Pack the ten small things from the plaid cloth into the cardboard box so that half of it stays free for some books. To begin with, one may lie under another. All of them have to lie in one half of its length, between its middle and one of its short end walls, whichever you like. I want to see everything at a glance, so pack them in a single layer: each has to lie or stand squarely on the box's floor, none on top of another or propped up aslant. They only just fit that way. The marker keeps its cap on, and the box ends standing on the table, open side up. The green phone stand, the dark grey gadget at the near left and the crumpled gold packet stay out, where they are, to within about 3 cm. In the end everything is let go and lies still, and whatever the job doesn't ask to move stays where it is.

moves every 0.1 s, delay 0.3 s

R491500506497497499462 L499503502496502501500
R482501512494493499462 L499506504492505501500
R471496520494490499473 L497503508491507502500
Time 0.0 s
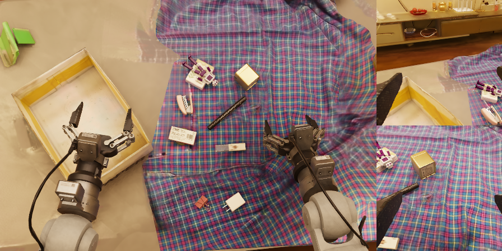C577 R559776322488560579599500515096e586721176 L456739320515529594599496485101e417708163

R469498522492489498491e521512550 L496504508490508503500
R473498518494490498500e542500554 L497502508493506503500
R476498519495490496500 L497502508492506503500
R471503517492488495500 L498507507489507503500
R475500517494489495500e549468584 L495502509493506504500e467493529
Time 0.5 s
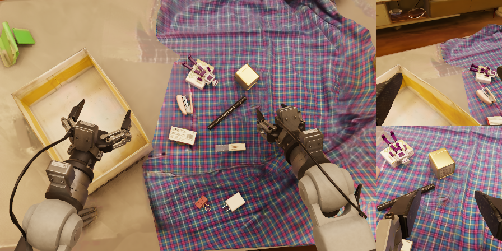C577 R547776331478570568595502530064e599721197 L456743322524547585597496474101e408708171

R477501518494490495500e530466580 L496504509492506504500e462488533
R472504519492489494500 L497510507489507505500
R479501520495490494500 L496505508492506504500
R480502520495490494500 L497505508492506504500e454467542
R476506519493489494500 L496509507490507506500e443449554
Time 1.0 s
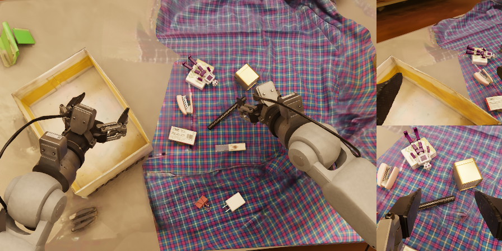C577 R533776340471580553589502546064e619706234 L455747325530563572593497464101e393703188

R481502521496491494500 L495508507492507507500
R481505520495491494500 L496508507492507506500
R477510519493489493500e471456563 L497510507490507506500e472451554
R483505522496491493500e471461553 L492507508492506507500e479455547
R487509523497492492500 L492507508492506507500
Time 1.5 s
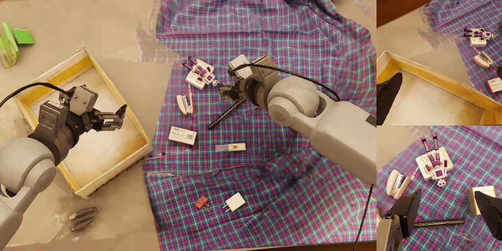C577 R521779347469587538580503560064e616691263 L455751326533574558589497454101e378688208

R485516517495491492500 L496509507491507506500
R484515517495492493500e457472536 L493507509493506507500
R498508514498496495500 L493503506496503505500
R504511510500498497500 L495500503
R502516504499498498500
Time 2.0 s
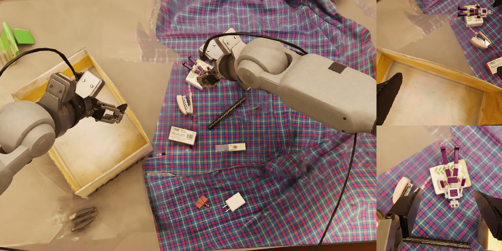C577 R509784355472593524569502572064e601677285 L454755329530586542583499444101e371670229

R499517501498498498500e481489512
R500514501499499498500e481484512 Le499490504
R505510505500498497500 Le499488505
R503509504 L497500501
R502508503500499498500
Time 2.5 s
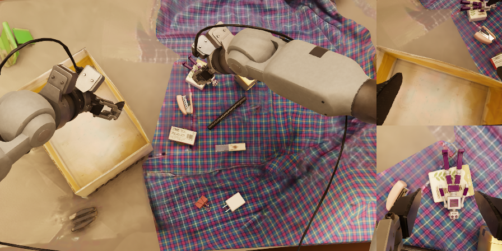C577 R508789357474594521566501575064e592672292 L453755330529587541582499443101e371665234

R500509501e484489508
R500510500499499499500e482487509
R505506503500498497500 Le499489505
R505502504 Le499490505
R502501501
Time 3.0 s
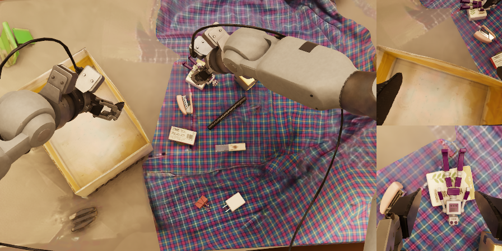C577 R507793357475595520565501576064e586669295 L453755330528587541582500443101e371662235

R502501500
R502501501
hold
hold
hold
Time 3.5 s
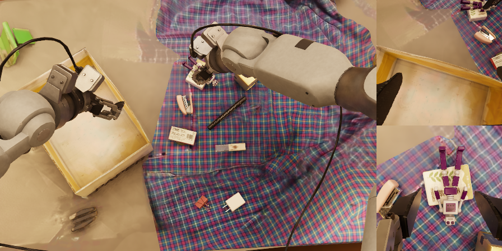C577 R508794358476595520564500577064e584667296 L453755330528587541583500444101e371660236

hold
hold
R501508502
R501517505
R502522503
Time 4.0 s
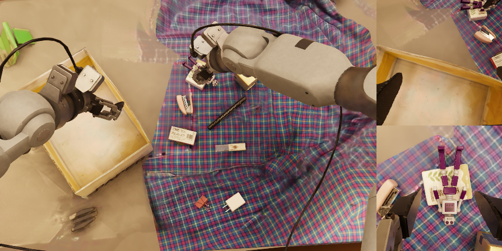C577 R508794359476595520564500577064e583668296 L453755330528587541583500444101e371660236

R502522500
R501516499e489504501
R501512499e490500502
R502506500500499500471
R502501502500500500471
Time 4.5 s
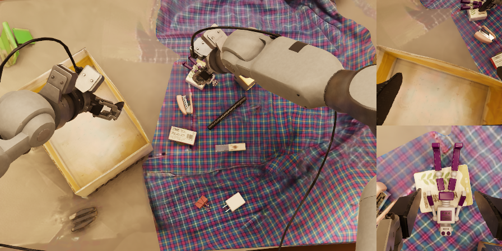C577 R508802360476595520564500576064e580672297 L453755330528587541583500444101e371660236

R501500501500500500480
R500500501500500500488
R500500500500500500488
R500500500500500500488
R500496500
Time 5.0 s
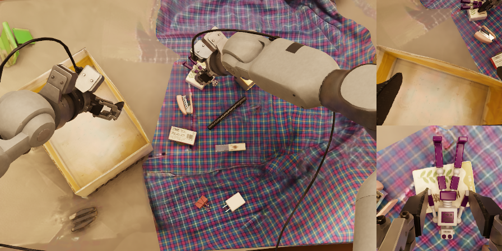C577 R509803360476595519564500577047e578671297 L453755330528587541583500444101e371660236

R500492500
R500485500
R499480500
R497486501
R496493501
R497498499
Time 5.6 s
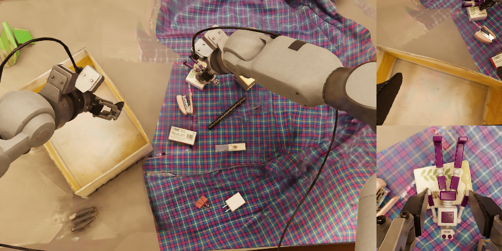C577 R510799360477595519564500577047e579669297 L453755330528587541583500444101e371660236

R498499499
R498499500
R498499501
R498499500
hold
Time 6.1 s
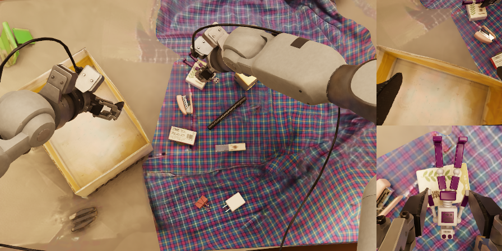C577 R509797360476595519564500577047e581667297 L453755330528587541583500444101e371660236

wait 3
R499494488500503500490
R497487476500506500490
R492487465500507501490
R489491462500508501490
R490495459499509501490e509495498
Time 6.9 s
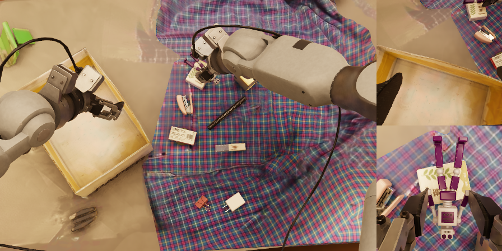C577 R510795356478595521568499573047e583667297 L453755330528587541583500444101e371660236

R491498469499505501490e501492501
R496499471500505500490
R498500469500509500490
R494501458499509500490
R493500470499506501490
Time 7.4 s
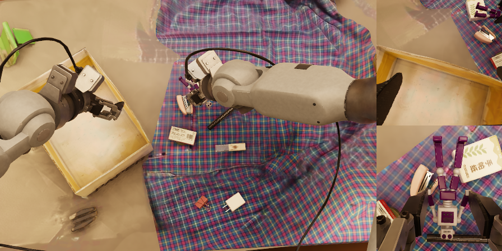C577 R506792342481595525579499562047e589666295 L453755330528587541583500444101e371660236

R493499470499506501490
R496499469500509500490
R491501458499509501490
R493501470499506501490
R493501470499506501490e501518494
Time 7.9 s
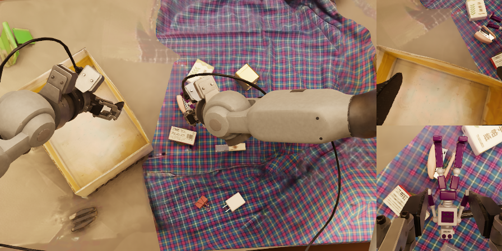C577 R504792324486595528589499546047e591671293 L453755330528587541583500444101e371660236

R495500469500509500490e500522493
R492502458499509501490
R492501471499506501490
R493504471499506501490
R495505469500510500490
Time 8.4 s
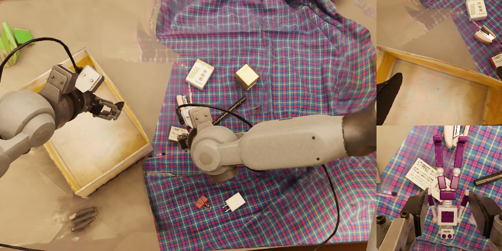C577 R502792311490595530594499533047e590678291 L453755330528587541583500444101e371660236

R493508458499509500490
R493505471499506501490e493521492
R495511475499506501490e493523490
R496517474500509500490
R496519471499507500490
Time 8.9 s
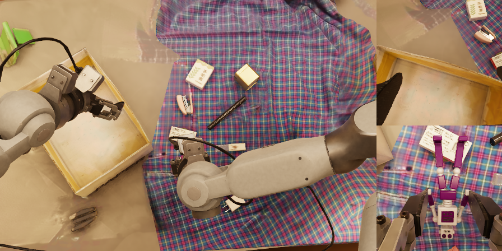C577 R499794296494595531598500519047e586688288 L453755330528587541583500444101e371660236

R498522480499503500490
R502526489
R502523494
R502517497
R501512499
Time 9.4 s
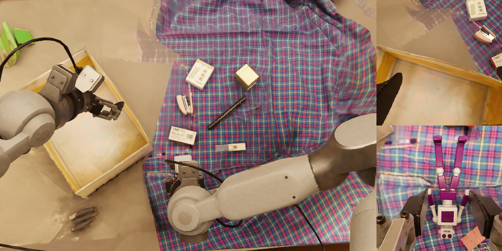C577 R496804286496595531600501509047e581697284 L453755330528587541583500444101e371660236

R501510499
R501506499500500499514
R501503499500500500505
R501502498e502504497
R501502498
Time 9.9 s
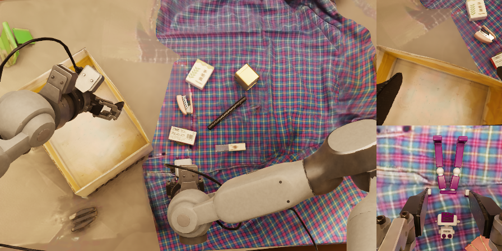C577 R496808286497595531600500509049e580700282 L453755330528587541583500444101e371660236

hold
hold
hold
R500494500
R500487500
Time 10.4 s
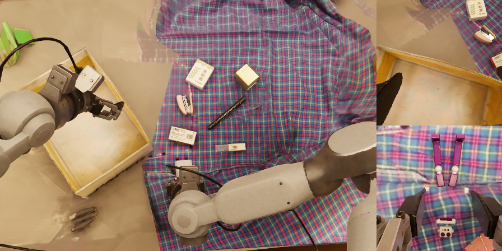C577 R497809286497595531600501509052e581700282 L453755330528587541583500444101e371660236

R499479502
R499474502
R499465502
R499458501
R497472502
R497490501
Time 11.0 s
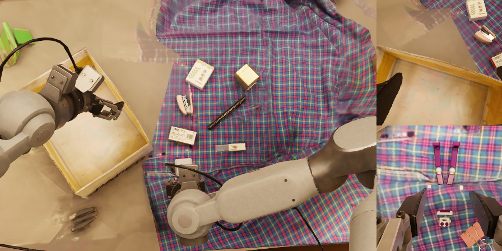C577 R497798285497595530600500509052e582697284 L453755330528587541583500444101e371660236

hold
hold
R503486500 L514500500498502501460
R504472500 L528500500496504503460
R509467503 L539498501496506503460
